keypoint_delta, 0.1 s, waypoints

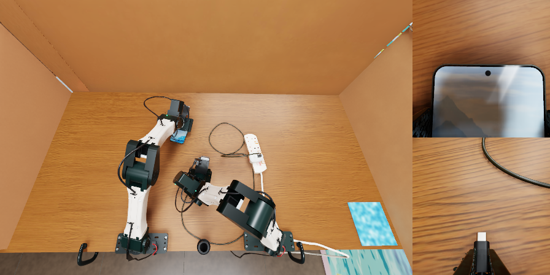R -2 838 266, 17 52 84, 98 -1 -20, 11. L -110 834 495, 14 86 49, 96 0 -27, 76. Camera 851, 1 90 44, 100 -2 0

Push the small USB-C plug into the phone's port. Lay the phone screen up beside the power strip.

R502479498494498500474498508 L520478487469496528491496492
